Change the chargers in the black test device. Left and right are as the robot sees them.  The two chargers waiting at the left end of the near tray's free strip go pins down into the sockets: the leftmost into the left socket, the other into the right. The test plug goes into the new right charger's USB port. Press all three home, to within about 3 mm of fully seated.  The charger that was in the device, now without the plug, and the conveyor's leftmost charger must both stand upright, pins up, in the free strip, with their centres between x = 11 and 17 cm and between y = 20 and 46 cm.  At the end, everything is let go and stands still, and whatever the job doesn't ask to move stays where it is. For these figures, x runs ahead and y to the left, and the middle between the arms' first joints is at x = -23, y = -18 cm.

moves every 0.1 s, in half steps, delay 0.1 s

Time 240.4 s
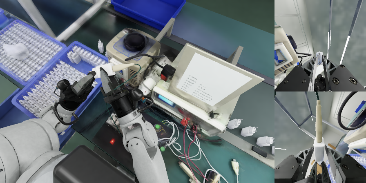C566 R471602318453462579527579555038e531652195 L466606316569444547473421445014e401625211

R570476502e536496496
R580468501e543494497
R547478500e524496499
R511492499
hold
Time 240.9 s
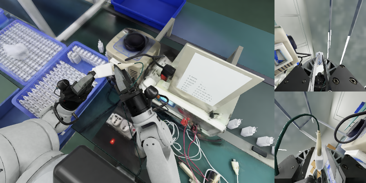C566 R483598318453462579527579554038e536652195 L466606316569444547473421445014e401625211

hold
hold
R500498500500500500462
R500498500500500500462
R500498500500500500478
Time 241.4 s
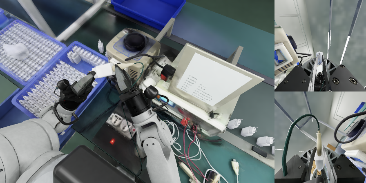C566 R483598318453462580527579554013e536652195 L466606316569444547473421445014e401625211

R500498500500500500488
R500498500500500500488
R500498500500500500488
R504498500
R509496500
R511496499
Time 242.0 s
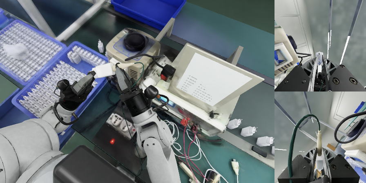C566 R483598318452462579527580554013e536652195 L466606316569444547473421445014e401625211

R513494500
R514494502
R514494502
R514494502
R509498500
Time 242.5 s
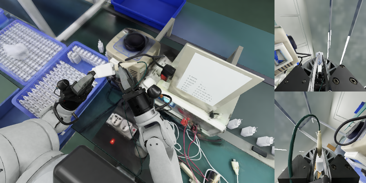C566 R485597318453462579527580554013e537651195 L465606316569444547473421445014e401625211

R509498500
R509498500
R507500501
R507500501
R507500501
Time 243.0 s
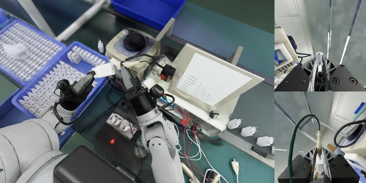C566 R487596319453462579527579554013e538651195 L465606316569444547473421445014e401625211

R507500501
R504500500
hold
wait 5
L498504501500502504490e495500504
L496516506502504519490e485496510
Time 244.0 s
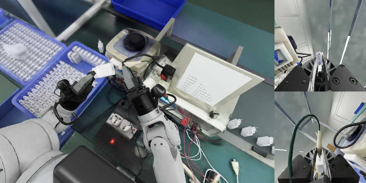C566 R488596319453462580527579554013e539651195 L465606316569445546473421445014e399624212

L490534512508506539490e472490520
L478546519508508554490e460486528
L462554532508508567490e451480537
L441554544510504575490e448476543
L421544556511500577490e448472548
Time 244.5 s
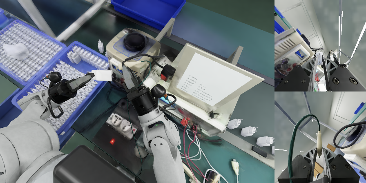C566 R488596319453462580527579554013e539651195 L458619323591484539512420441014e391620218

L405530564512496574490e450470549
L396508569512492570490e455468549
L396490566510488562490e461468543
L408476558511486550490e469472537
L428472544509488536490e478480528
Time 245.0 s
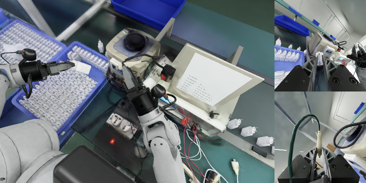C566 R488596319453462580527579554013e539651195 L433621339581534548558447438014e381614228

L458478527505494520490e487488520
L484490512502498508490e494494510
L496498502
hold
hold
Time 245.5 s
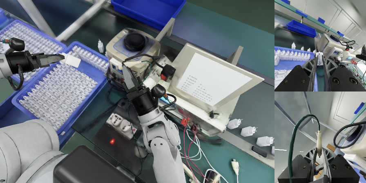C566 R488596319453462580527579554013e539651195 L427619342576540551565454439014e378611233

hold
L504508507e497500508
L510532529496500506490e490498529
L519566553491500513490e482494555
L530594570487502520490e477488580
L531620576485502529490e478482597
L524634577484502539490e484474608
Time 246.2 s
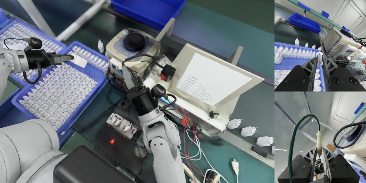C566 R488596319453462580527579554014e539651195 L431639356568556547572459444014e375608246

L512638570484502545490e490466612
L493632563491502551490e496460606
L474614555494502552490e504458594
L460590546497502548490e508462581
L460558537501502539490e509468560
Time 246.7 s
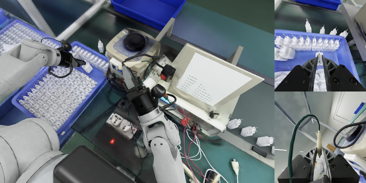C566 R488596319453462580527579554014e539651195 L425671371536584542584490447014e374601269

L473530522502500526490e506478535
L490510512501500511490e503490516
L500500504
hold
hold
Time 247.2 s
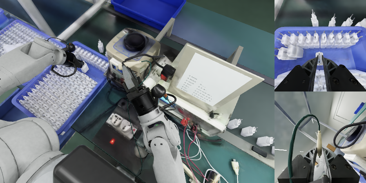C566 R488596319453462580527579554014e539651195 L422675374526587542585500447014e375597276

hold
L503500501
L501504502
L500506500
L500504500
L501504502e499484507
L501506502e500480509
L496508497
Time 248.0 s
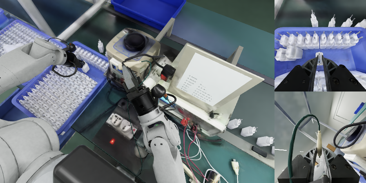C566 R488596319453462580527579554014e539651195 L423676375527586543585500447014e375596277

L496506497
L496504497
L496504497
L496504497
L499504498
L499504498
L498504496
L498504496
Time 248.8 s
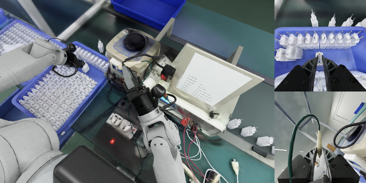C566 R488596319453462580527579554014e539651195 L423676375526586543585500447014e375594277

L499504498
L499504498
L498504496
L498504496
L498504496
L499502498500500500514
L500500500500500500507
hold
L503494505
L503494505
L503494505
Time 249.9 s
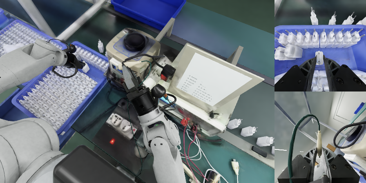C566 R488596319453462580527579554014e539651195 L422677374526587542585500447021e375594277

L503494505
L502494504
L504496503
L503498501
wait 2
L497490495
L495480489
L493476486
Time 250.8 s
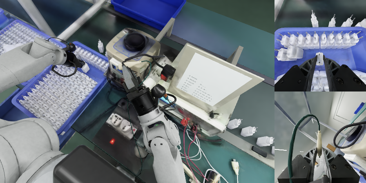C566 R488596319453462580527579554014e539651195 L422674374526587543585501447021e374594276

L490478485
L490478485e491490482
L490480485e492484484
L489482483
L489480483
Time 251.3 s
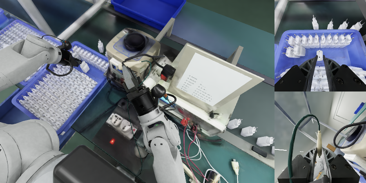C566 R488596319453462580527579554014e539651195 L420668371526586543585501447021e373594271

L490476485
L491476486
L491478486e493482486
L491480486e493480486
L492492488
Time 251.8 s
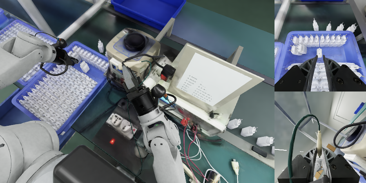C566 R488596319453462580527579554014e539651195 L418661368527586543585500447021e371593267

L496500493
L498502496
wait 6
L495502507e502502504
L482506527501498497500e504510513
L465508551e509516527
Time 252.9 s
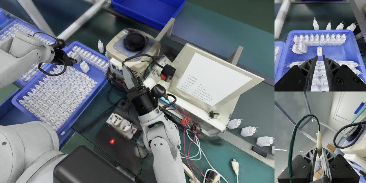C566 R488596319453462580527579554014e539651195 L416662369527587542585500447021e372593268

L450508567503496496500e514520538
L442506573504496498500e517520543
L438504568e517516543
L439498558503498501500e517510540
L449496545501496502500e514504533
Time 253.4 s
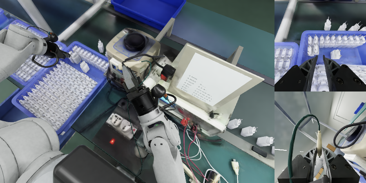C566 R488596319453462580527579554014e539651195 L401666383526587543586500449021e375597276

L468494529e509502522
L488492517e505500511
L499494507
L502496504
L502498504
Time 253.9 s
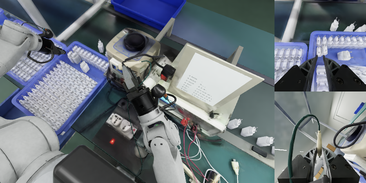C566 R488596319453462580527579554014e539651195 L397666386525587543587500450021e376597279

L502498504
L501498502
L499496503
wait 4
L502510504
L504520509
L504520509
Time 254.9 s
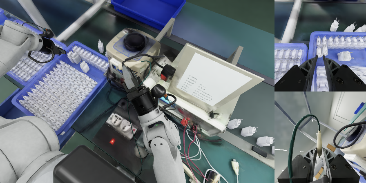C566 R488596319453462580527579554014e539651195 L397667387525586543586500450021e377597280

L503516510
L503514510
L504512509
L504510509e503482514
L504510509e503482514
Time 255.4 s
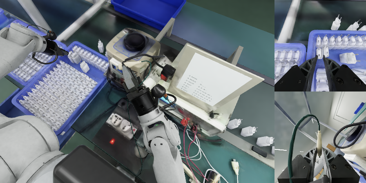C566 R488596319453462580527579554014e539651195 L399671390526586544587499450021e378596283

L499514503
L502512504
L504506507
L501506506
L501504506
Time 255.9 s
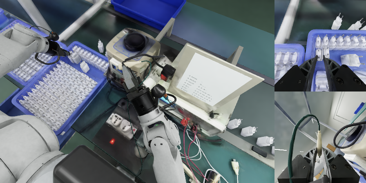C566 R488596319453462580527579554014e539651195 L399674390525587543586500450021e379594286

L500504504
L503504505
L502504504
L502502504
L500502504
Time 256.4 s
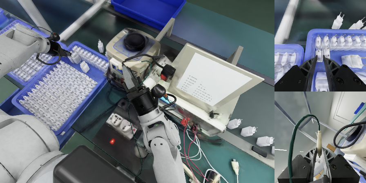C566 R488596319453462580527579554014e539651195 L399675391525587543586500450021e379593287

L500504504
L503502505
L503502505
L503502505
L500502504
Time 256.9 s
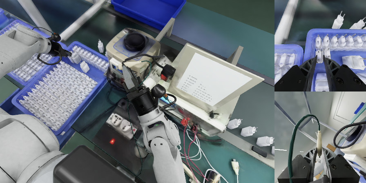C566 R488596319453462580527579554014e539651195 L399677391525587543586500450021e380593288

L501502506
L503502505
L504500503
L501500502
hold
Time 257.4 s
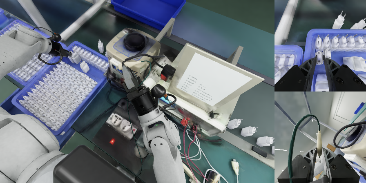C566 R488596319453462580527579554014e539651195 L400677392525587543586500450021e380594289

hold
hold
L500502500500498500479
L500500500500498500479
L502500499499500498486
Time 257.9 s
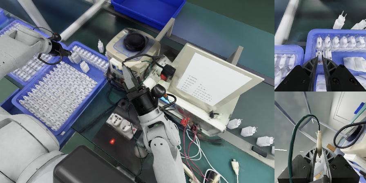C566 R488596319453462580527579554014e539651195 L400677392525586544587500450014e380593288

L502502499498500501486
L500488500500500500486
L499476498
L496472497
L497474495
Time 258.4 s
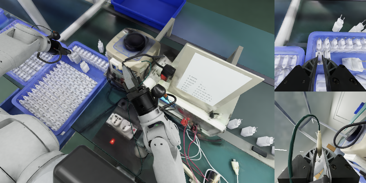C566 R488596319453462580527579554014e539651195 L400673392526586544587500450014e379593288

L498474496
L500474496
L500478496
L501478497
L501476497
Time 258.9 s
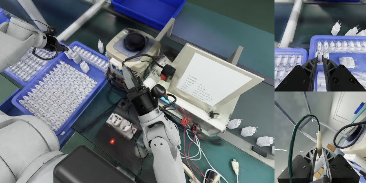C566 R488596319453462580527579554014e539651195 L399666392525586544587500450014e378592286

L502472499
L501472497
L501472497
L501472497
L501476497
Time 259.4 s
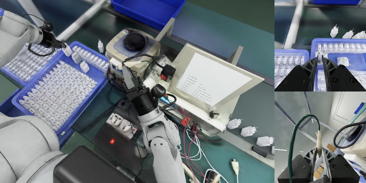C566 R488596319453462580527579554014e539651195 L399659392525586544587500450014e377593284

L500476496502500499490e493494490
L499476494505500497490e491500482
L495478489505500497490
L494478487505498496490
L498474492506498495490
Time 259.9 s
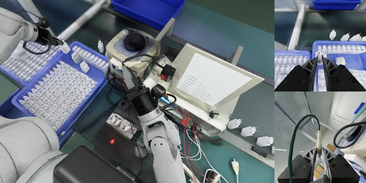C566 R488596319453462580527579554014e539651195 L398652390527584547587500450014e376593280

L496474493506500495490
L497486495
hold
hold
hold
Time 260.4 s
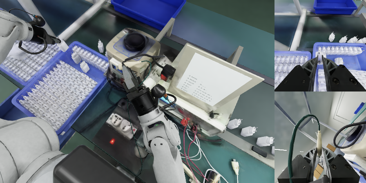C566 R488596319453462580527579554014e539651195 L398648390528582550587500451014e374596275

L516500488502506495490e497506488
L551494458510522484490e488514457
L578480418519538475490e479516421
L578462377521546474490e477508393
L562448358522548481490e481494384
L541450369520542490490e488482397
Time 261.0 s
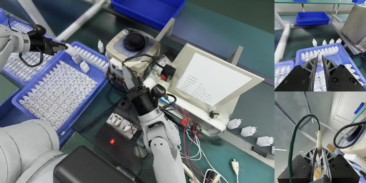C566 R488596319453462580527579554014e539651195 L416639367560565547563497423014e371597260

L520468408512526497490e494480429
L505490460503508501490e499488470
L500500491
hold
hold
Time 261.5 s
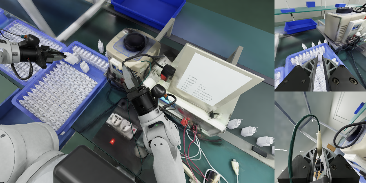C566 R488596319453462580527579554014e539651195 L419635356566562543554500416014e370595248

hold
L505506493497500495490e502504495
L524518466490498480490e504516476
L552528433482496462490e512532452
L580528408475494443490e522548431
L607514395470492425490e535560416
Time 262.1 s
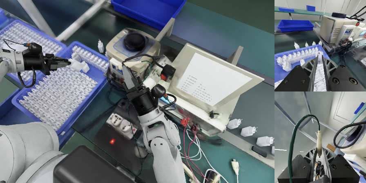C566 R488596319453462580527579554014e539651195 L429639344579548538553476419014e374601240

L624488393468490411490e549568409
L631454403468490402490e563572409
L623420420470490397490e575572417
L603394437473490395490e583568424
L576382454479492401490e587560436
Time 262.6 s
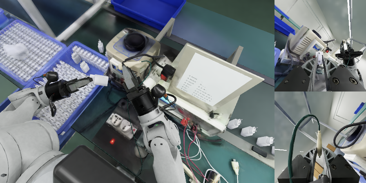C566 R488596319453462580527579554014e539651195 L460624320589480541511423438014e387616220

L546390471483494415490e578550451
L523410482490496434490e564536467
L509444491494498461490e540522481
L503476496498500483490e517510494
L502494499
